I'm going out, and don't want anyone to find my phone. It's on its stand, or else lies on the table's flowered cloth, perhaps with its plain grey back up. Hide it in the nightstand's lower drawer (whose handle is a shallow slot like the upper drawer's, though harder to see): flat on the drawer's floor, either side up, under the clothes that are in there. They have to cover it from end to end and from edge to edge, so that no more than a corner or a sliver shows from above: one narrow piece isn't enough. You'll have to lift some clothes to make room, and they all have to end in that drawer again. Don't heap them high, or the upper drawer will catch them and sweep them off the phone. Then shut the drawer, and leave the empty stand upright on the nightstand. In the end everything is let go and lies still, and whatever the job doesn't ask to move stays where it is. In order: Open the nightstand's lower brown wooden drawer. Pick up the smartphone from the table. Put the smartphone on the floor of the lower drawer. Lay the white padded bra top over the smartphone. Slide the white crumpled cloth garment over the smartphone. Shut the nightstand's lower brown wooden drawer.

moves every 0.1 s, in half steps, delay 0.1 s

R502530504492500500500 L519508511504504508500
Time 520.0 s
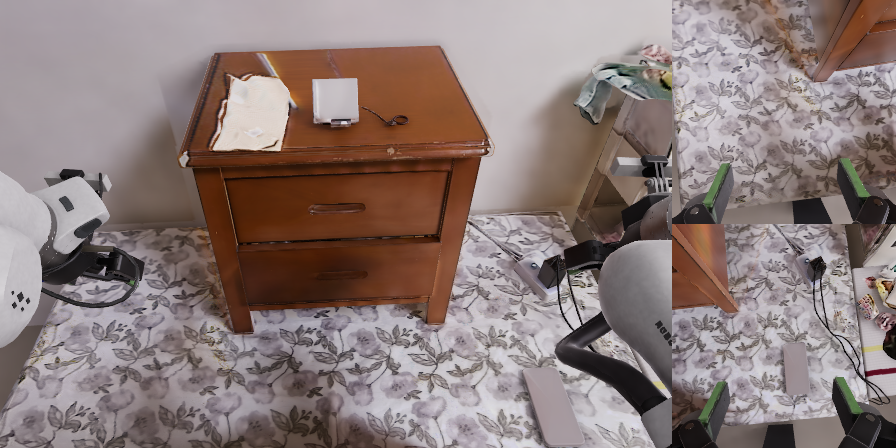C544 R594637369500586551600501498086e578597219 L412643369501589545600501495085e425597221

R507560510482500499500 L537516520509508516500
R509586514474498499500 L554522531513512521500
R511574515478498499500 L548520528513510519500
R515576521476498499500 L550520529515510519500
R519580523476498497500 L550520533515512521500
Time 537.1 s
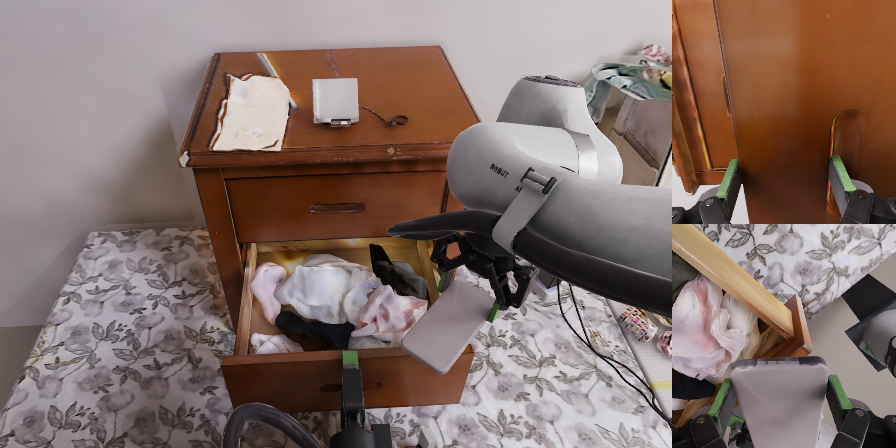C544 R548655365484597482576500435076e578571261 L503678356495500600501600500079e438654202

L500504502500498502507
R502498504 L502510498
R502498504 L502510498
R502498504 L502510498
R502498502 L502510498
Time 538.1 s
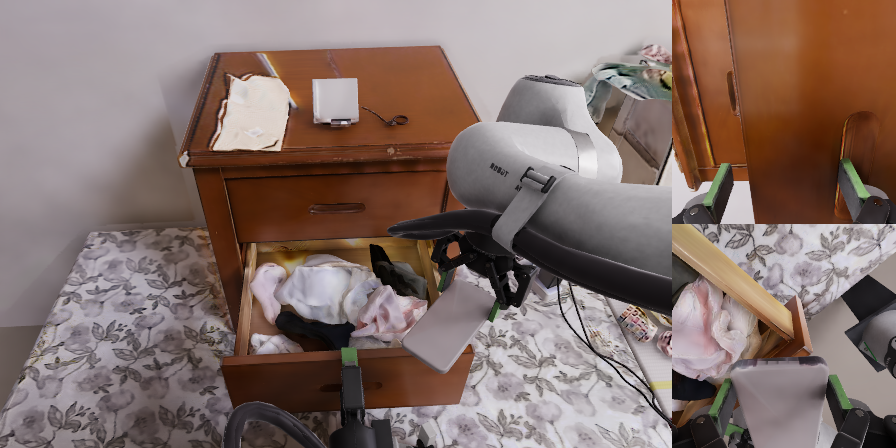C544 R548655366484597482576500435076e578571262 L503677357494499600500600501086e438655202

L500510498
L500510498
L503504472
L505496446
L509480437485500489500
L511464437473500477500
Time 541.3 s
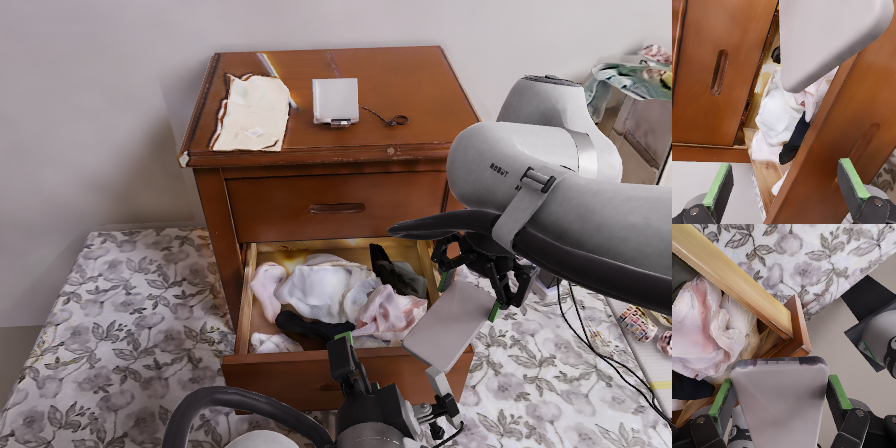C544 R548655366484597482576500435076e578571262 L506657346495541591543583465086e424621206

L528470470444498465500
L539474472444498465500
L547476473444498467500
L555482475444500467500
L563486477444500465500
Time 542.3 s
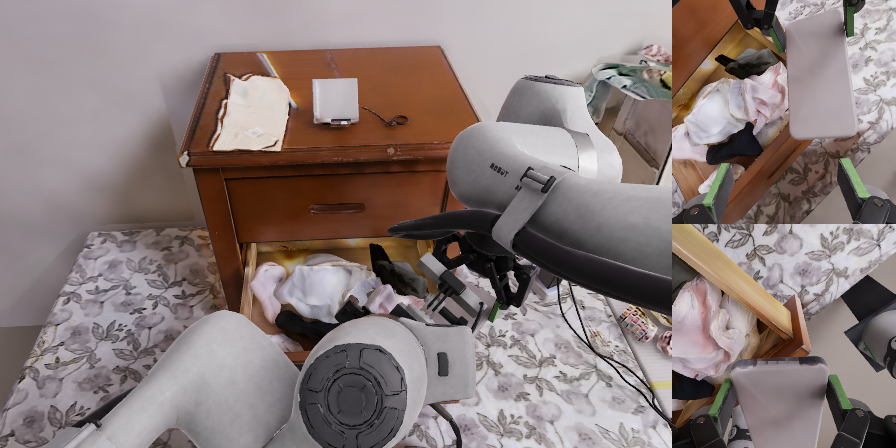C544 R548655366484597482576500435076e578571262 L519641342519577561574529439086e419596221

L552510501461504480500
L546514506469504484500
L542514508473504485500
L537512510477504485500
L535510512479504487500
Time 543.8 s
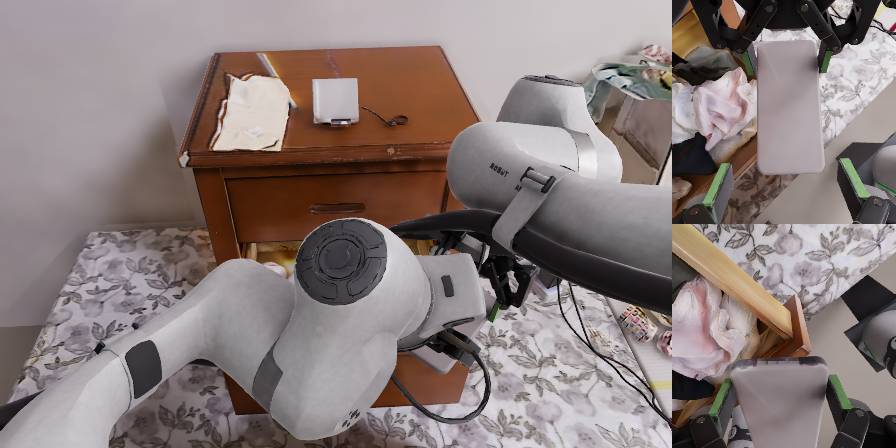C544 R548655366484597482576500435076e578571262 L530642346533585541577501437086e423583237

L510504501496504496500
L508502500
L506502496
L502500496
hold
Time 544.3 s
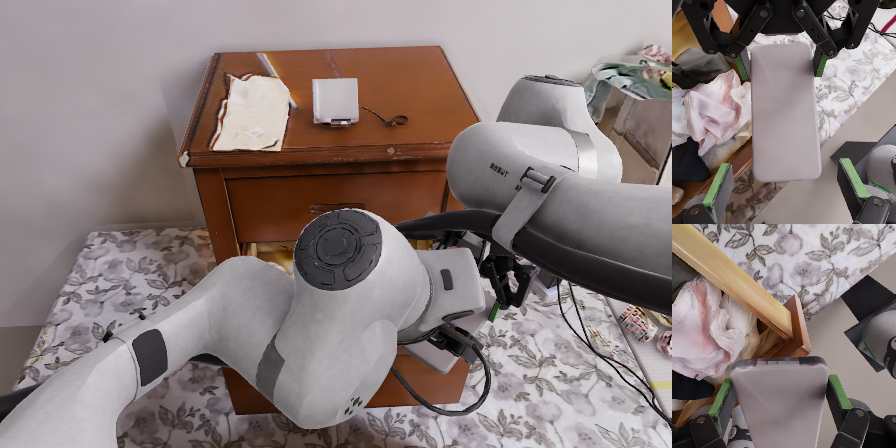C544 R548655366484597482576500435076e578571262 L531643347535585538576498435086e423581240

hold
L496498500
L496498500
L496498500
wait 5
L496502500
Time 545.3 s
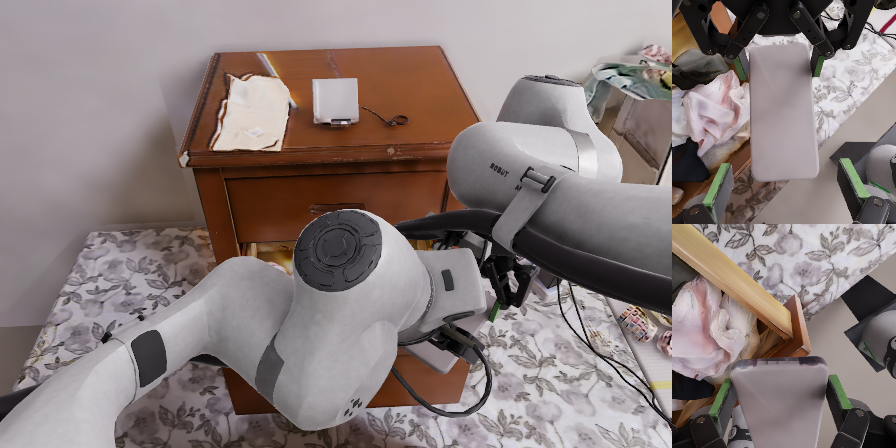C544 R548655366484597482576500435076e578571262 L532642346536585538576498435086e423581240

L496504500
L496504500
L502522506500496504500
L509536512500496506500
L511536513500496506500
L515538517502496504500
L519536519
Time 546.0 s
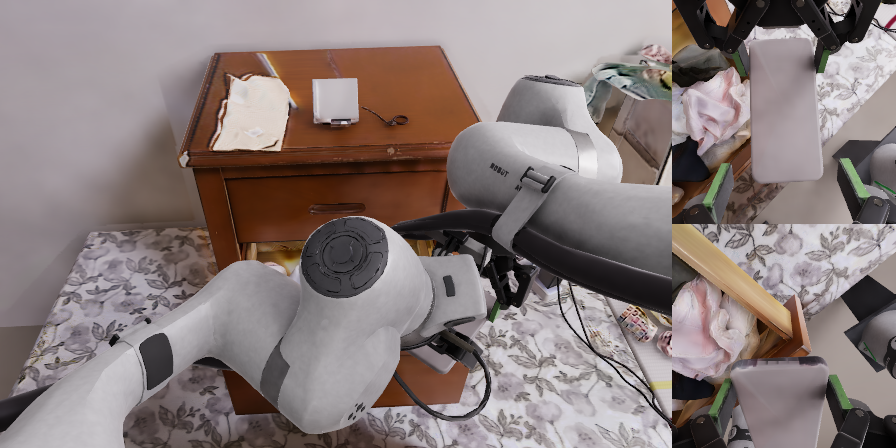C544 R548655366484597482576500435076e578571262 L531645347534586539576499435086e424581240

L517530517
L517530515
L517526515
L515526515
L515524513
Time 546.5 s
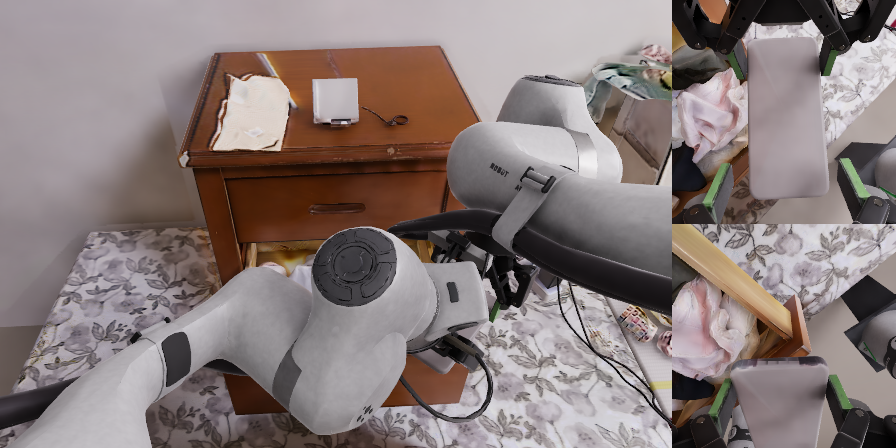C544 R548655366484597482576500435076e578571262 L533650349533586539576500435086e427579242

L515524513
L517524513
L515522511
L513518509
L510512507
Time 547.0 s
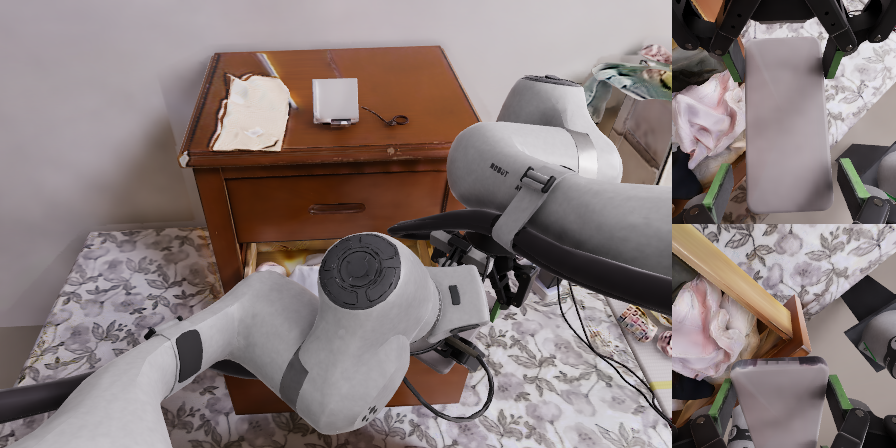C544 R548655366484597482576500435076e578571262 L534653350533586539576500435086e429578244

L510510507
L508508506
L508506506
L504504506
L504500504
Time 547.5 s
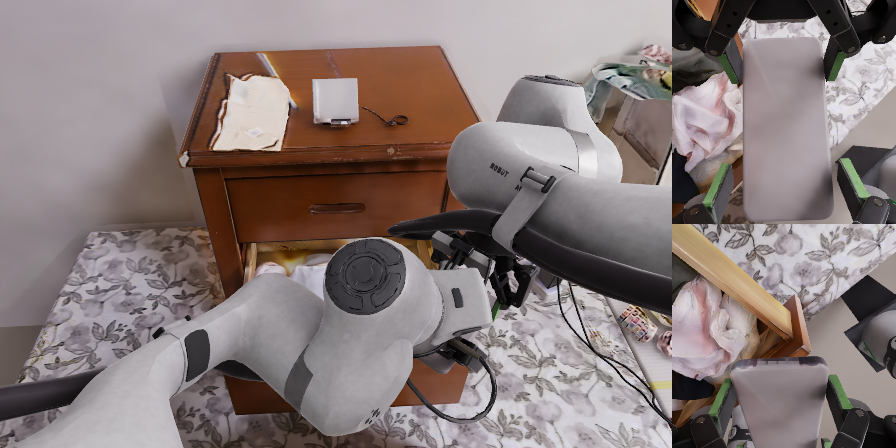C544 R548655366484597482576500435076e578571262 L535654351533586540577500436086e430578245

L502498502
L504496500
L504496500
L504496500
hold
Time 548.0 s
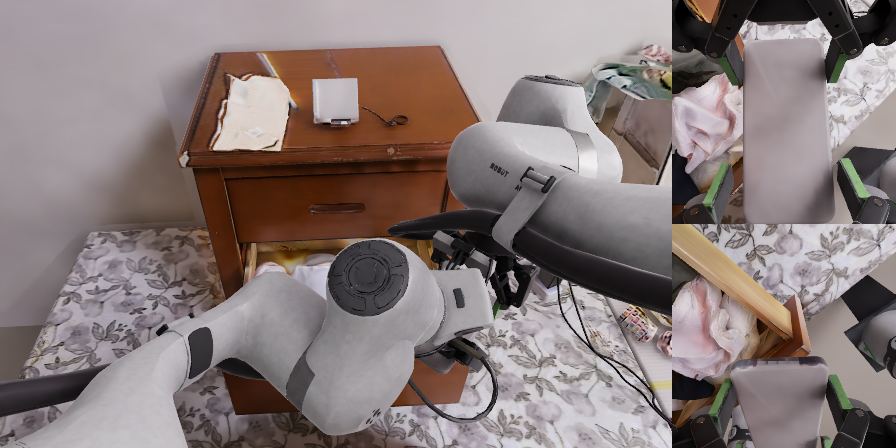C544 R548655366484597482576500435076e578571262 L535654351533586540577500436086e430578246

hold
hold
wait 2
L498500498500500502460
L498500498500500502460
L498500498498498500460
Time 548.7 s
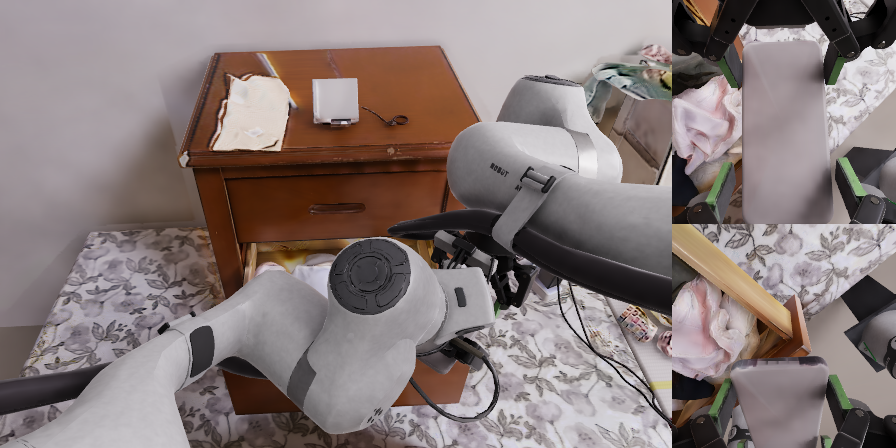C544 R548655366484597482576500435076e578571262 L536654351533585540577500436079e430578246

L496500500498498500460
L496500500498498500460
L496500500498498500460
hold
hold
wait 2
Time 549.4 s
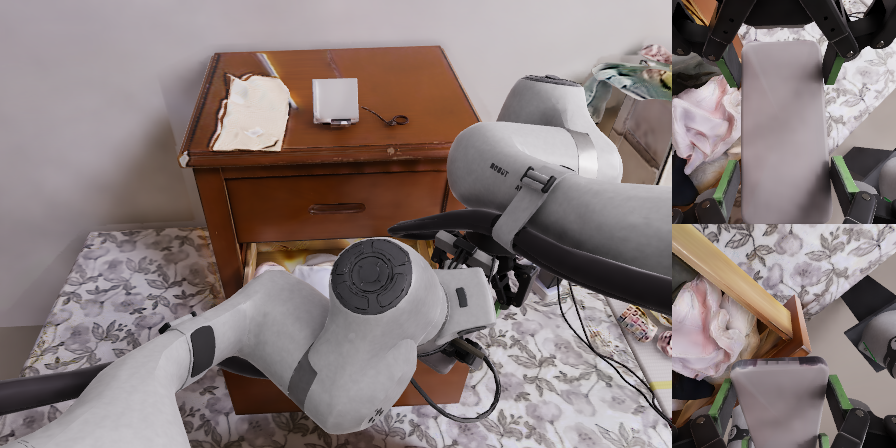C544 R548655366484597482576500435076e578571262 L536654351533586540577500436076e430578246

hold
hold
hold
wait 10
R500500502500502500514
R500500502500502500510
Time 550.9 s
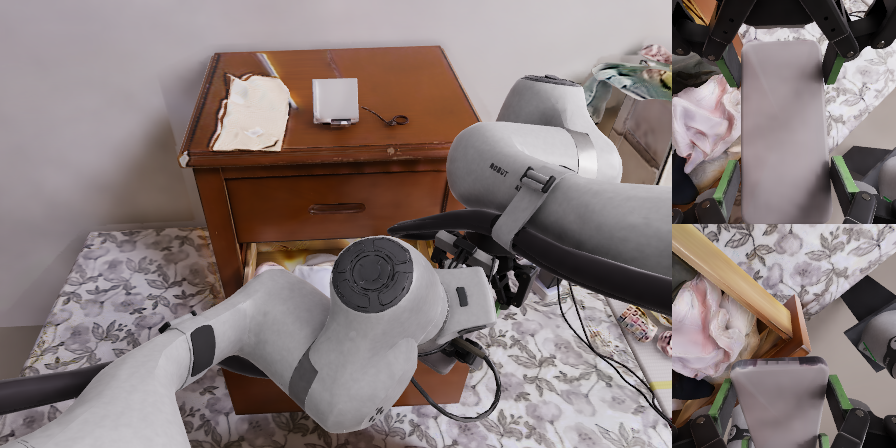C544 R548655365485597482576500435076e578571262 L536654351532586540577500437076e430578246

R500500502500502500510
R500500500500500500506
L504500494
L504500494
L504500494
L504500494
L504500494
L504500494
L504500494
L504500496
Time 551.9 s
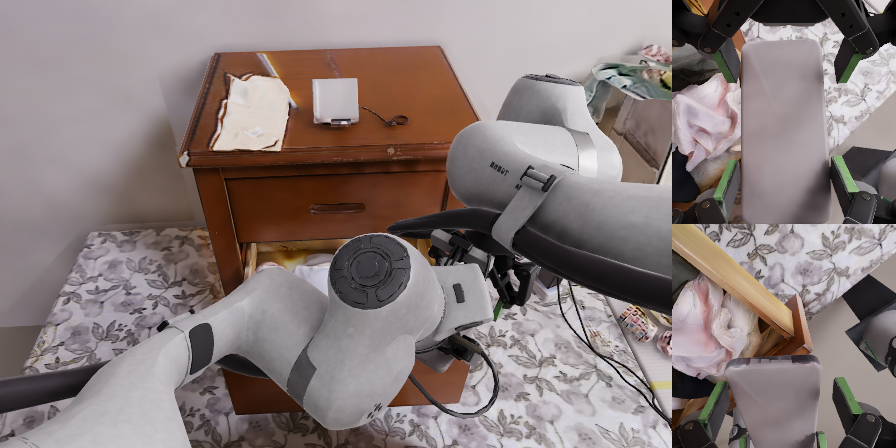C544 R548655366484597482576500435086e578571262 L535654352532586539578499438076e430578246

L506498496
R504486504 L506496498
R506468508 L506494498
R505458512504496500500 L493494482
R499452514506494500500 L480496467
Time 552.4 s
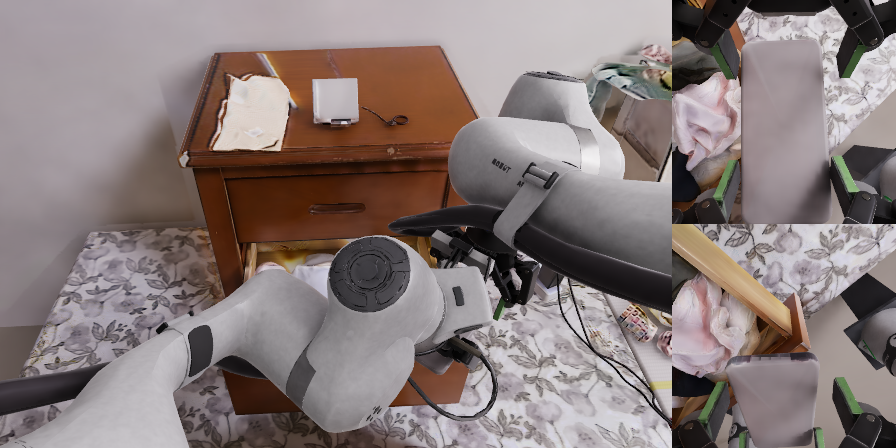C544 R548652366484597482576500435086e578571261 L535654351532586539578500437076e429579245

R485464513514480501500 L458498460
R471476512520468503500 L438496461502496500490
R464486508522462503500 L415494479500490500490
R460494510524462503500 L400492493500484502490
R463500512524464503500 L394492504500480500490
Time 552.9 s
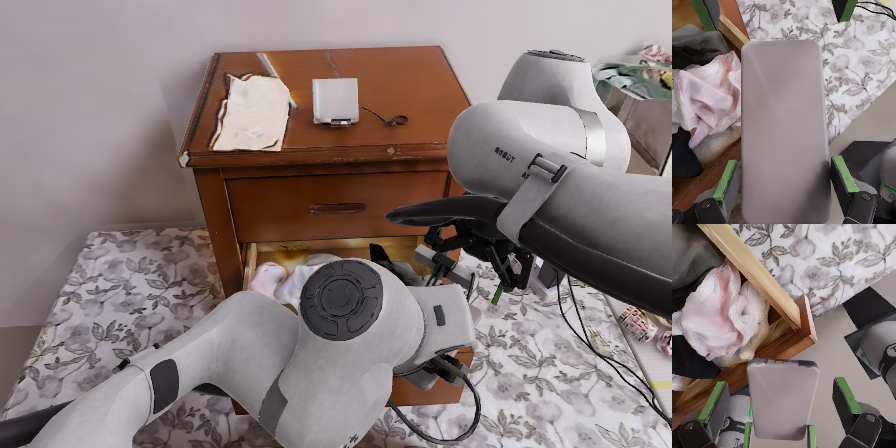C544 R545647367484598487583506445086e579572260 L527655345532586540579500438076e424582238

R464504510524464503500 L392494508500478500490
R464506510524466503500 L392496508500478500490
R464506508524466503500 L394496506500478500490
R464506508526466505500 L394496506500478498490
R464504508526466505500 L396496506500476498490
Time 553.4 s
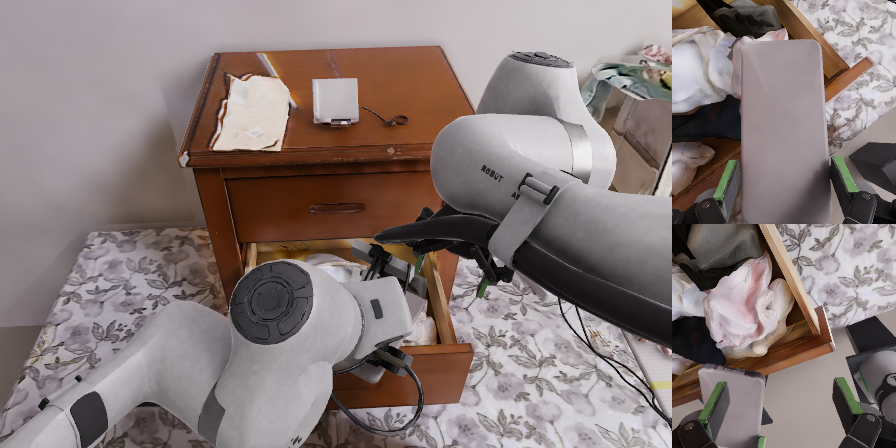C544 R539646369484599495592514464086e581573257 L508654348526586544586501448076e417591227

R464504506526466505500 L396496508500476498490
R462504506524466505500 L394496510500476500490
R460504506524466505500 L393496514500476500490
R460504506524466505500 L391494518500474502490
R458506508524466505500 L387494524500474504490
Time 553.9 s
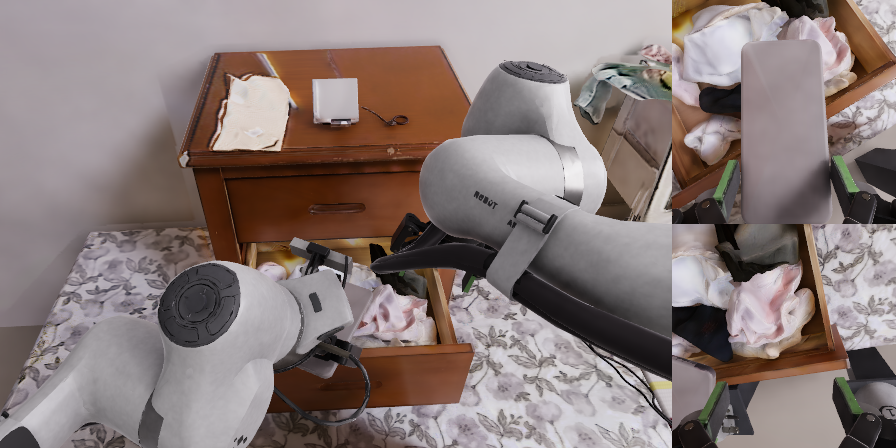C544 R534646370482598504597519484086e583574254 L491654350522586546591498459076e413601219

R458508508524466507500 L387494526500474504490
R456510508524466507500 L387496528500474504490
R456512508522466507500 L387496528500474506490
R454512508523466509500 L389496528500476506490
R452512509523466509500 L389496530500476506490
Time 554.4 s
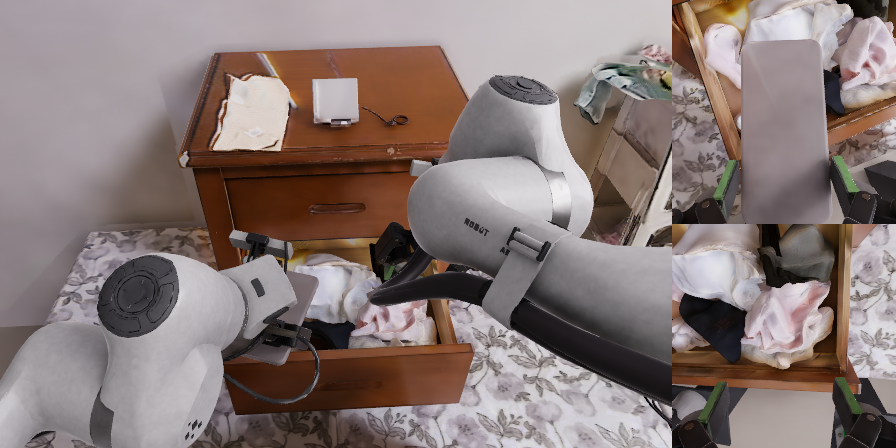C544 R528647372479597512598520506086e585574253 L473654354516586549596498473076e416608213

R452516511523466509500 L389496530500476506490e551522483
R452516511523466509500 L390498532500476506490e555516489
R453518513523466509500 L390498532500478506490
R451522515521466511500 L388496532498478506490
R451524517521466511500 L390496532498478506490
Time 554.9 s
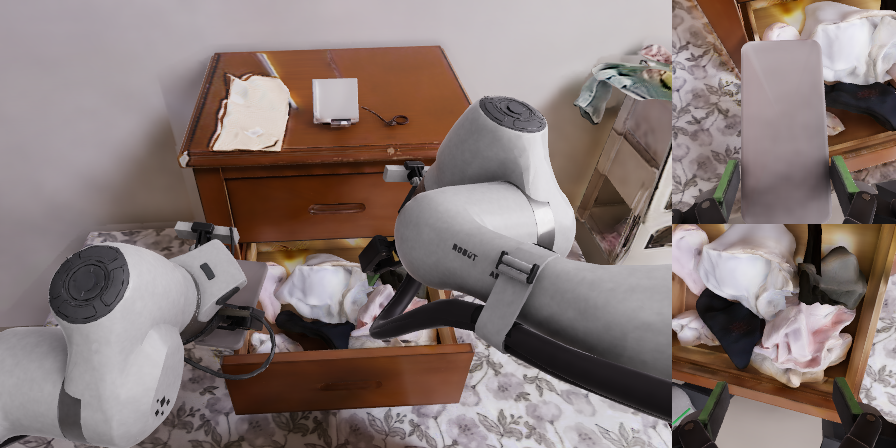C544 R521649374474594520594520528086e587574253 L455654360509585552599498487076e424612210

R451526519521466509500 L392498532498478506490
R449530523521466509500 L394498534498478506490
R447534525521466509500 L394498536498478504490
R447536525521466509500 L394498540498478504490
R441540529523462509500 L422500534498484504490
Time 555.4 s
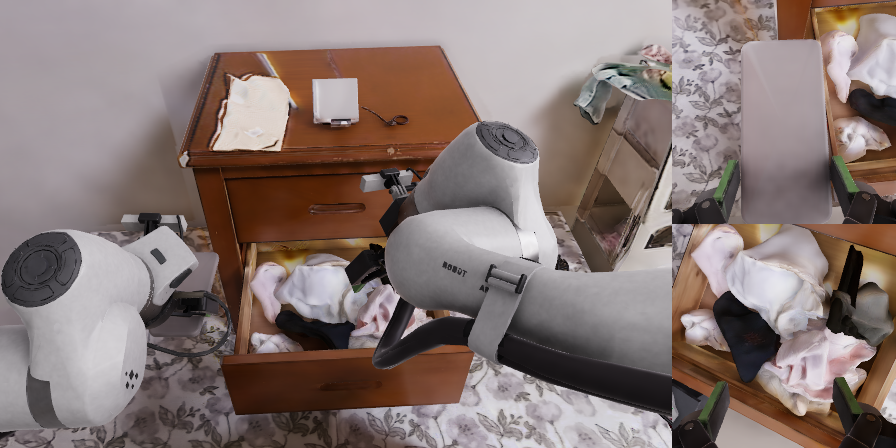C544 R513654377465590525584519551086e589573258 L435654365501585552600498502076e435611212

R436544531524458509500 L449502527498490504490
R432548534526456509500 L473500519498496504490e515466525
R430550536528454508500 L485496517e509472520
R432550540530454506500 L487494515
R436550545530454506500 L489494515
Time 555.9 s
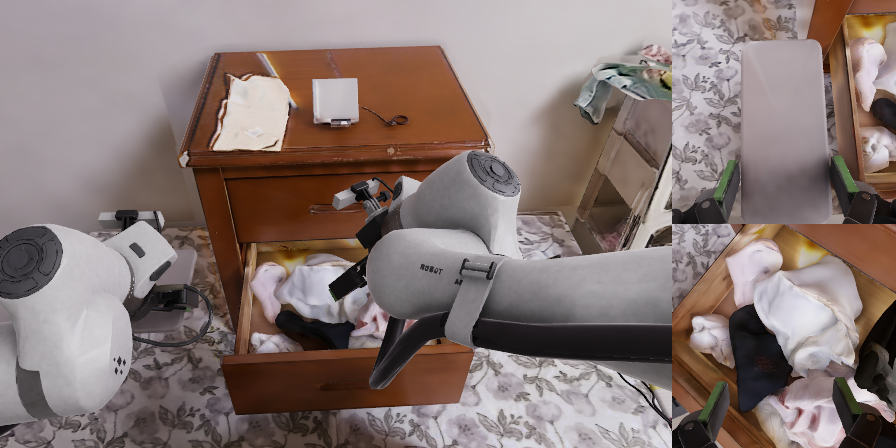C544 R503660381455585527568514572086e589571268 L430655367499586552600498505076e439608214

R453544555526462505500 L491494515
R465536562522472503500 L493494510
R475526565518480501500 L496496506
R479520561514486501500 L498498504
R483516553512488501500
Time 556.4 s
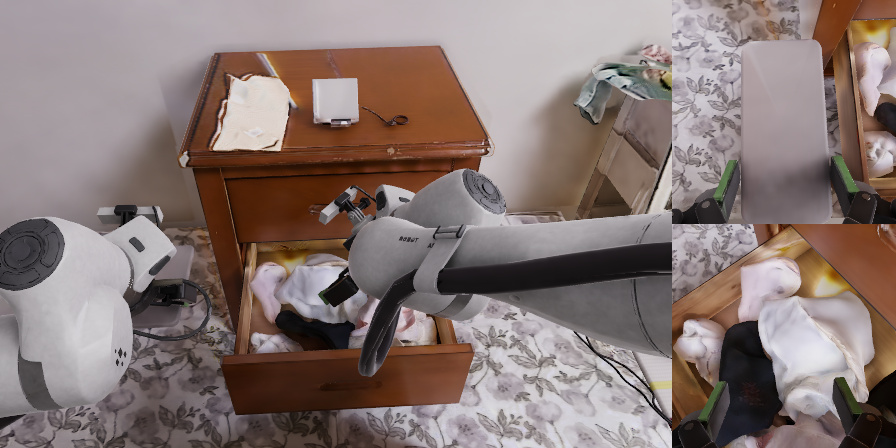C544 R496667389446580527551506586086e585569281 L428654369497586551600500506076e439606216

R484512547512492501500
R486512541510492499500 Le512508497
R488510537510494499500 Le514508497
R490510535508494500500
R490512533508494500500 L504498496
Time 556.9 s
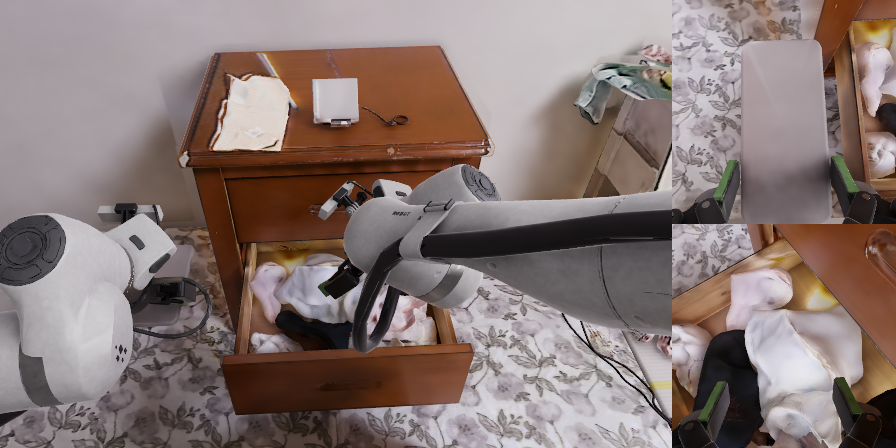C544 R496668394444579527547503588086e582569286 L428654369497586551600500506076e440605217

R490512529506496500500 L506498496
R489510523506496500500 L506498496
R491508517 L504500496
R491506513 L502500496
R493506510 L502502496
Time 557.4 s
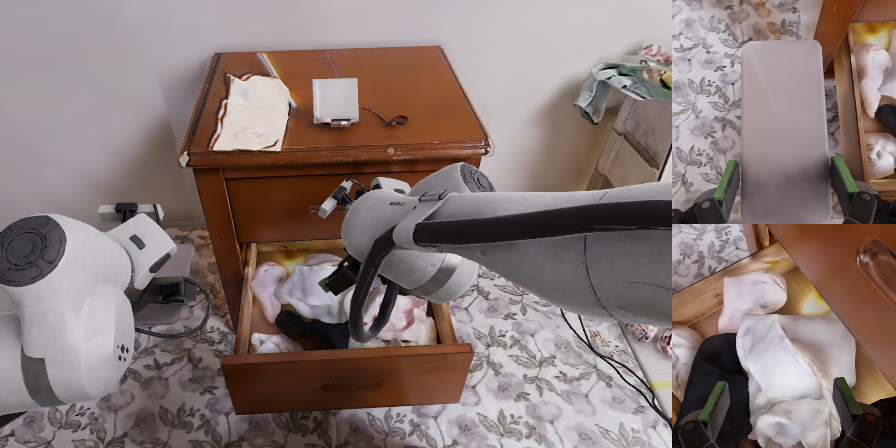C544 R495669397444578527545501589086e580569288 L428654369497586552600500506076e441605216

R493506510 L500504496
R494506508 L500504494
R496504508 L500506494
R498502506 L500504496
R500500504 L500504498
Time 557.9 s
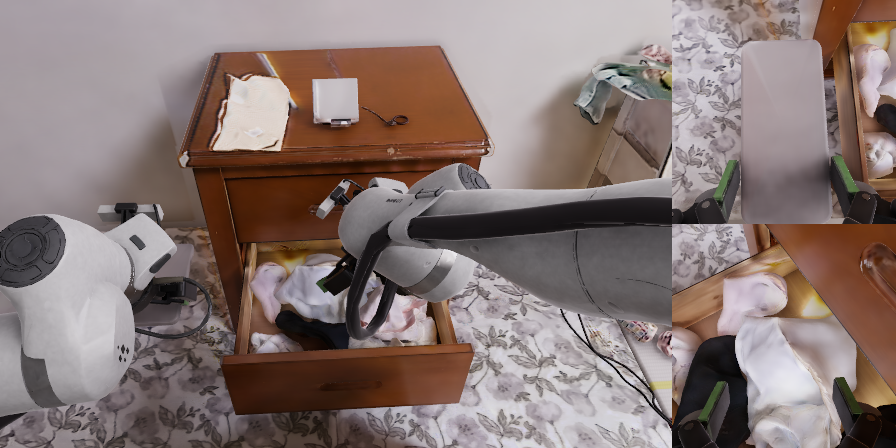C544 R494669398443578527544501590086e579570289 L428654369497586552600500506076e441606216

hold
hold
hold
hold
hold
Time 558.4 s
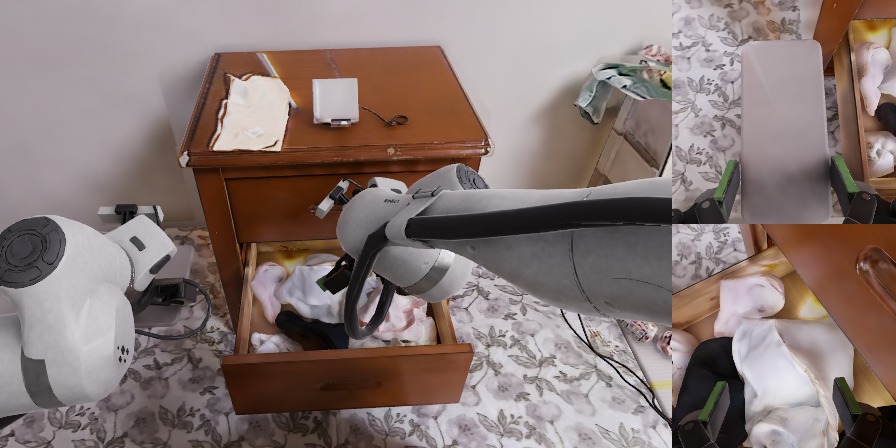C544 R494669399444578528544500590086e578570289 L428654368497586551600500506076e441606216

hold
R500516504
R499532510
R499542518
R497544524
R496538530
R494532532
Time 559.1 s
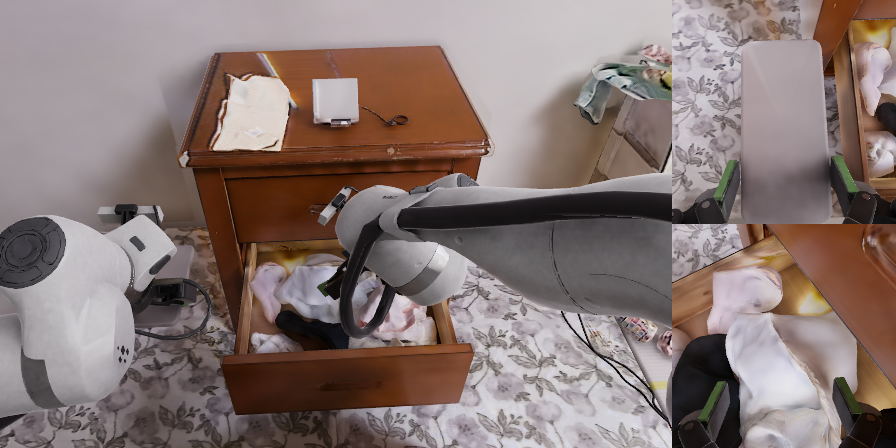C544 R495675400443577528545501590086e575570292 L428654368497586551600500506076e441606216

R493522526
R495518520
R495518514
R497520510
R496522506
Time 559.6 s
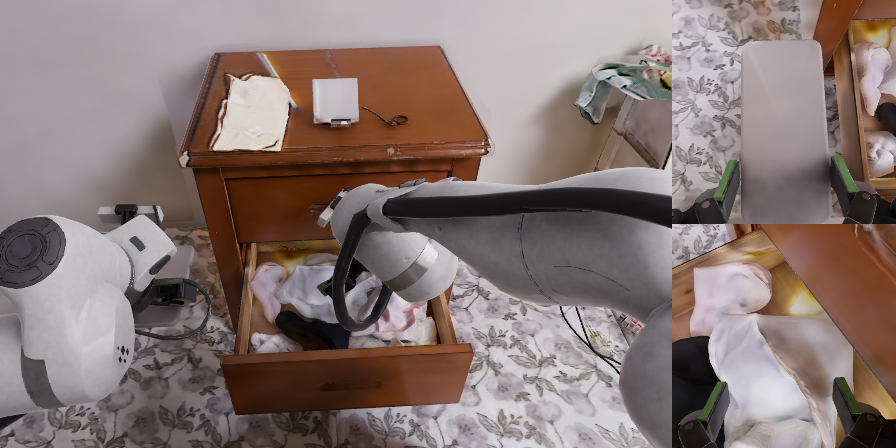C544 R494678403443577529545500589086e570571295 L428654368497586551600500506076e441606216

R496524504
R498526504
R498524502
R498520500
R500520498
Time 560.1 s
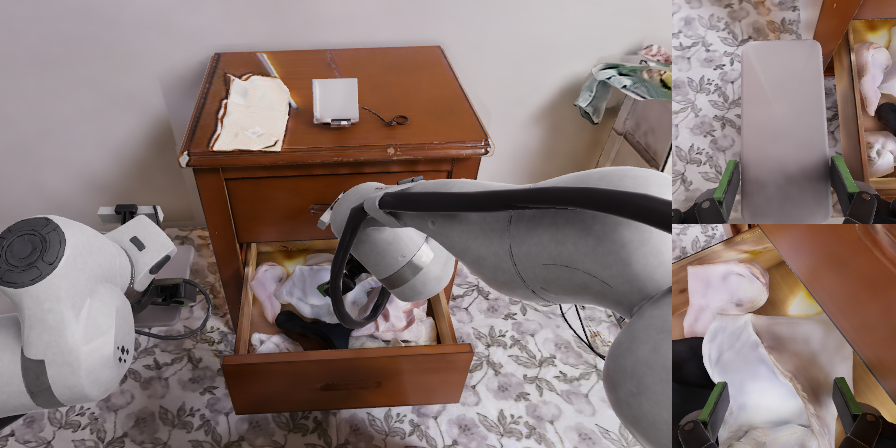C544 R494680404443577529545499589086e569571296 L428654368497586551600500506076e441606216

R500518498
R500518496
R500518496
R500518496
R500518496
R500518496
R500518496
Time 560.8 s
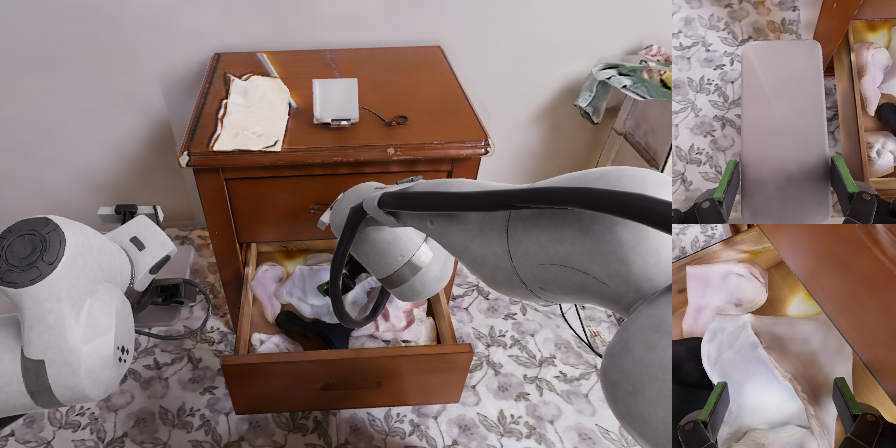C544 R494680404443577529545499589086e569571297 L428654368497586551600500506076e441606216

R500518496
R500518496
R500518496
R500518496
R500518496496500498460
R500518496496500498460
R500518496496500498460
R497522490496500498460
R497526484494498496460
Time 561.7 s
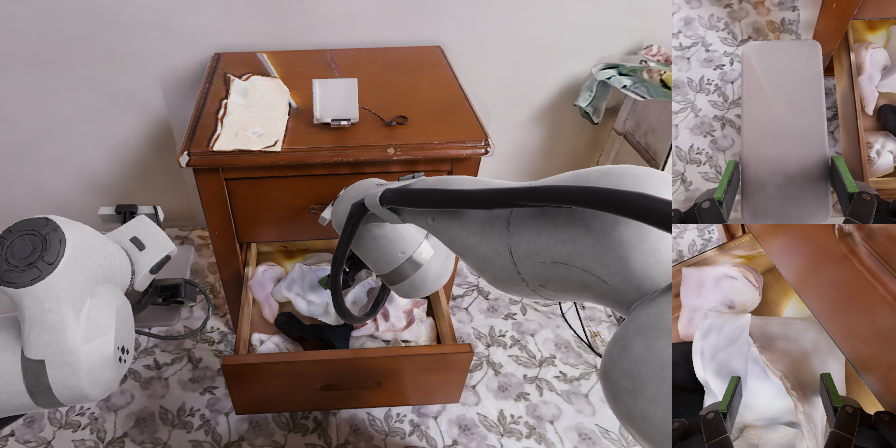C544 R494679406443576531545499589063e569571297 L428654368497586551600500506076e441606216

R499530482494498496460
R499530482494498496460
R499530482494498496460
R499530482494498496460
R499530482494498496460
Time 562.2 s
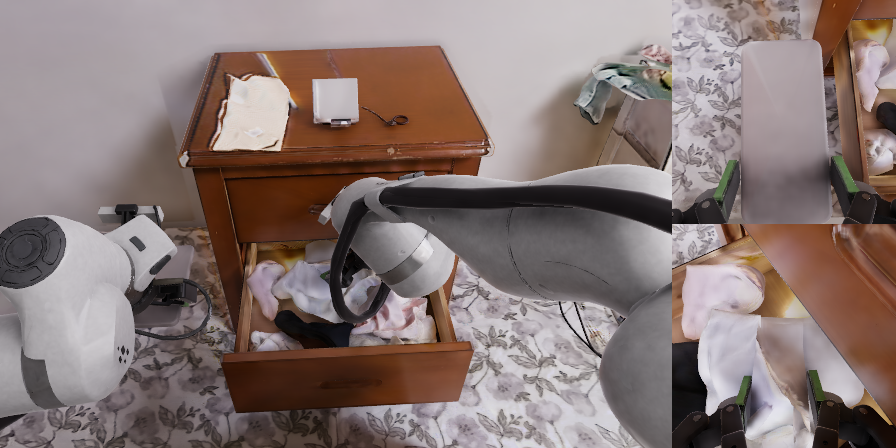C544 R494678406443576531546499589046e569571297 L428654368497586551600500506076e441606216

R499530482494498496490
R499530482494498496490
R499530482494498496490
R499530482494498496490
R499530482494498496490
R499530482494498496490
R499530482494498496490
R499530482494498496490
R499530482494498496490
R499530482494498496490
R499530482494498496490
R499530482494498496490
R499530482494498496490
R499530482494498496490
R499530482494498496490
R499530482494498496490
R499530482494498496490
R499508478494498496490
R501488476494498496490
R501466472494498496490
R500444468494498498490
R503426452
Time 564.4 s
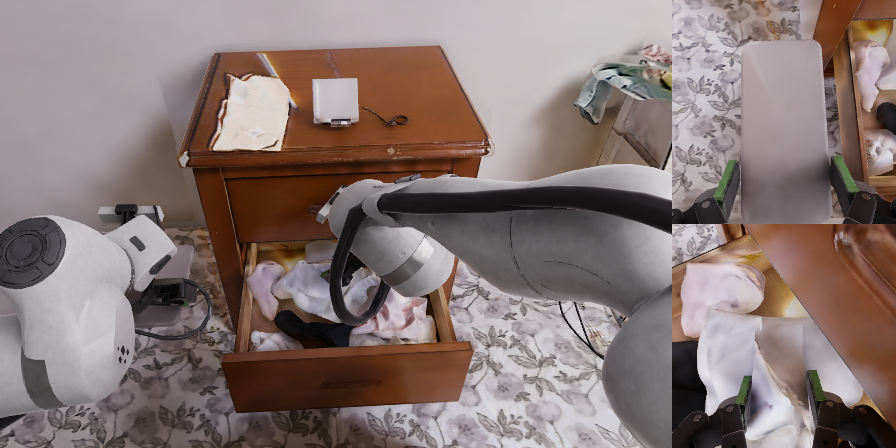C544 R494677406445578530545498589046e571571295 L428654368497586551600500506076e441606216

R505412436
R510402417496500506490
R515396407496500506490
R533388404498508504490
R549382405498516504490
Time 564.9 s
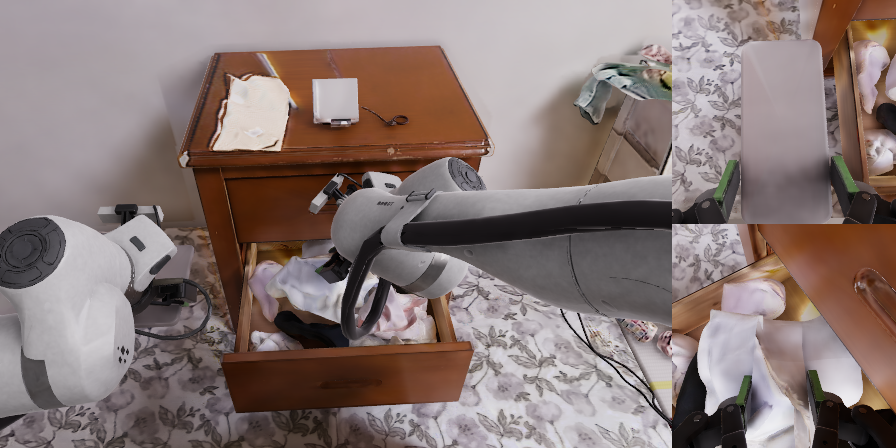C544 R493664397445578529546499589046e581570285 L428654368497586551600500506076e441606216

R570388414500526502490
R584394423500532502490
R601418441500538500490
R614442454500544500490
R592466465502536498490
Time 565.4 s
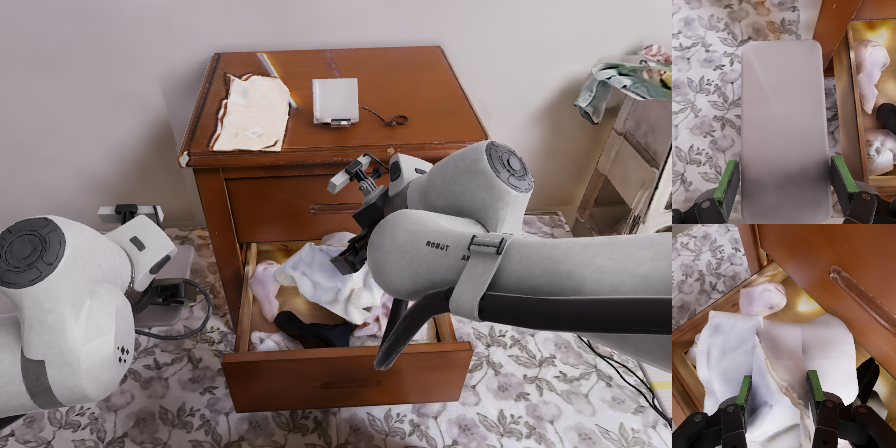C544 R504647388449577538561502579045e592572266 L428654368497586551600500506076e441606216

R595480471502536498490
R597486475502540496490
R585486479502534496490
R589484481502536496490
R587484481502536496490
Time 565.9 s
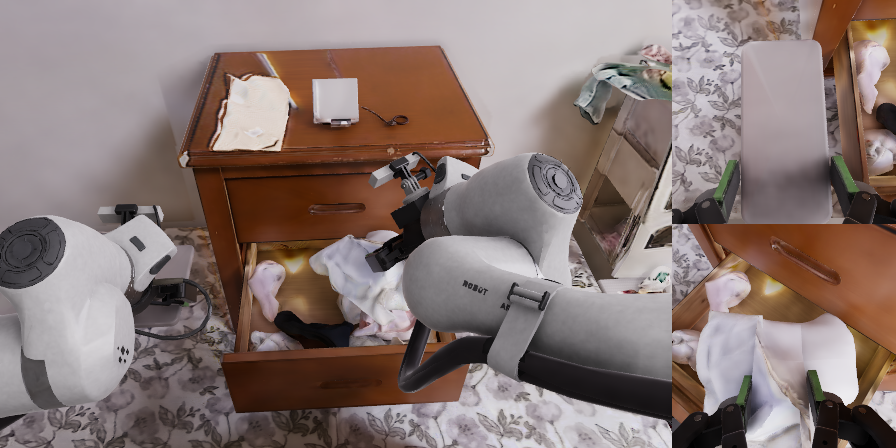C544 R517646386457577547575502566045e593575253 L428654368497586551600500506076e441606216

R585486481502536496490
R565488483502526494490
R559488481502524494490
R553488483502522494490
R551490485502522494490
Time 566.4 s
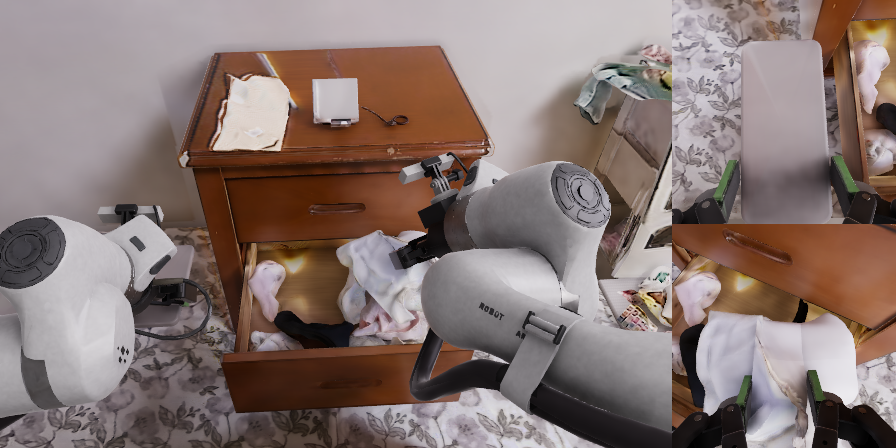C544 R527645385465577553585503553045e590579244 L428654368497586551600500506076e441606216

R549490485502520494490
R545492486502518494490
R543492486502516494490
R541492486502516494490
R541490488502516494490
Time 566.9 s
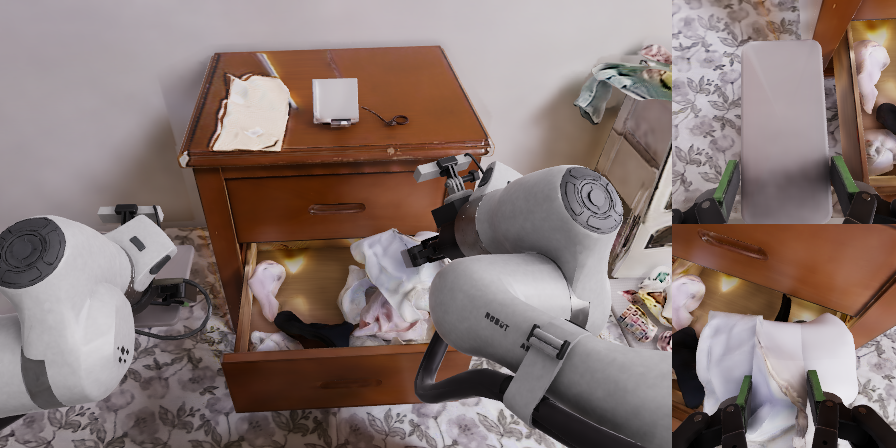C544 R532644385469577555589503546045e588580240 L428654368497586551600500506076e441606216

R537490488502514494490
R531492488502512494490
R525492487502508494490
R523494487502508494490
R521494487502506492490
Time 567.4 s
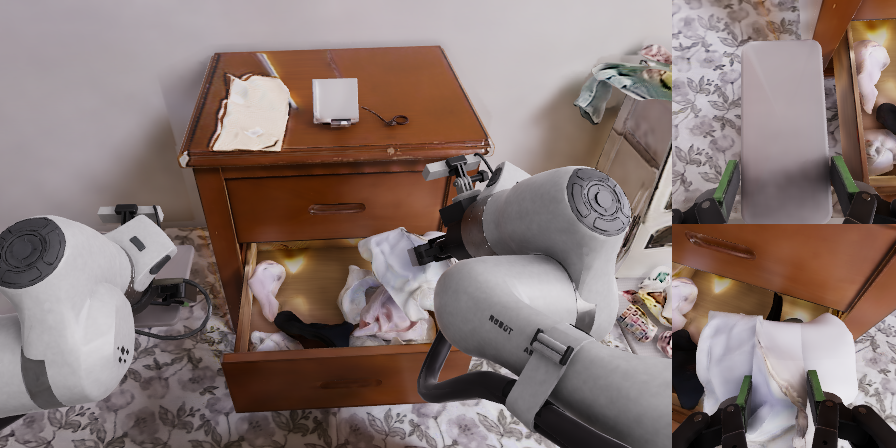C544 R535644385471577556591504542045e587582238 L428654368497586551600500506076e441606216

R521494489504506492490
R517494489504506494490
R512496491
R508498494
hold
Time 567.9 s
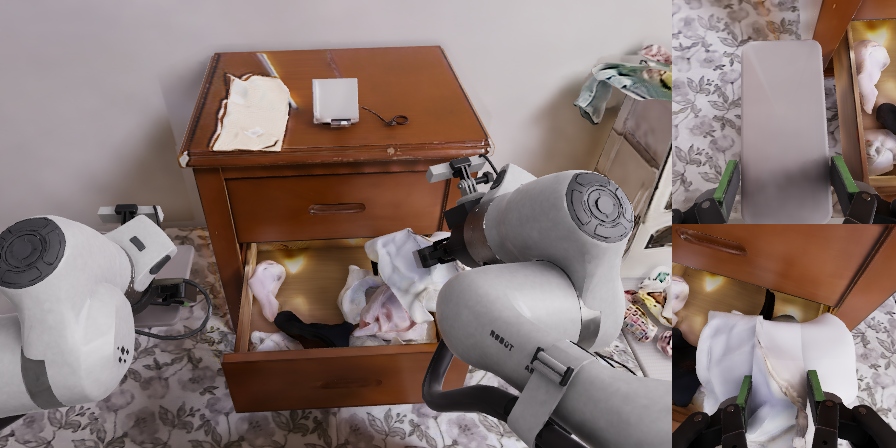C544 R537643384475577558592500540045e587583235 L428654368497586551600500506076e441606216

hold
R498500504
R496500504
R496500504
R496500504
R496500504
R496500504
R496500504
R496500504
R496500504
R496498504
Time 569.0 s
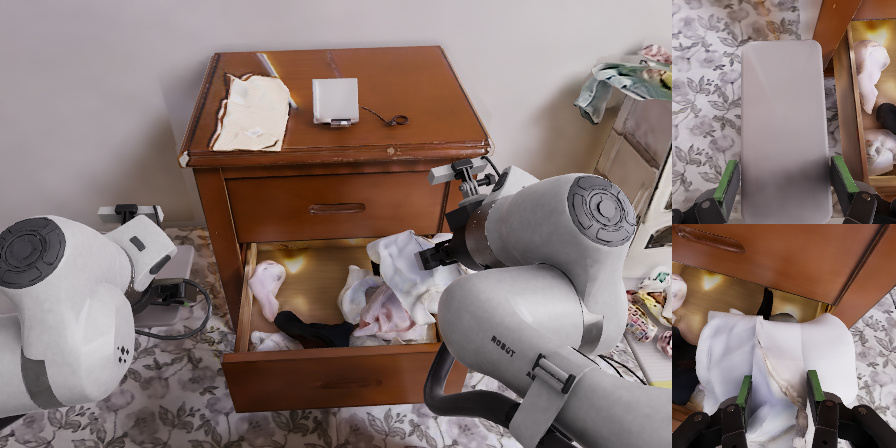C544 R538643383475578558592500539045e586584234 L428654368497586551600500506076e441606216

R496496504
R498496502
hold
hold
hold
